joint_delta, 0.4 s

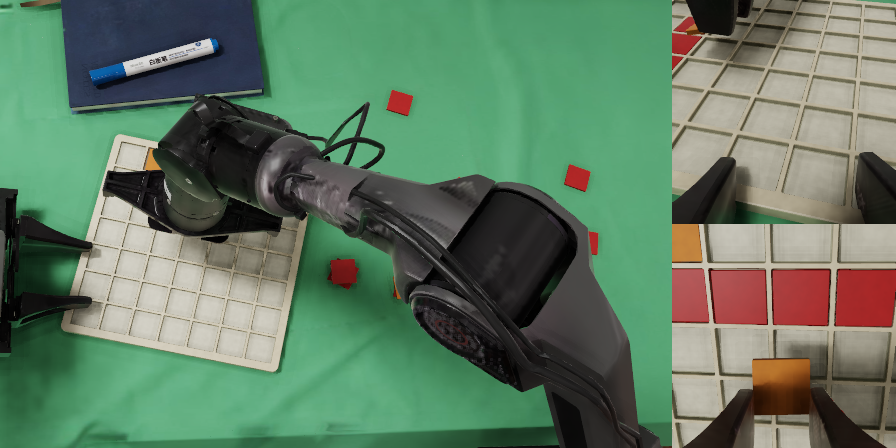R joints 51 125 -85 -1 49 64, 272 36 42, 4 10 -99, -21 -97 -11, 23. L joints 13 138 -36 98 -69 8, 227 147 16, 3 -94 -35, -100 -4 1, 50. Camera 2 -6 865, 31 -12 -94, -4 -99 11

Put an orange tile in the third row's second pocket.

R534620297513579538493 L502506496487569504501
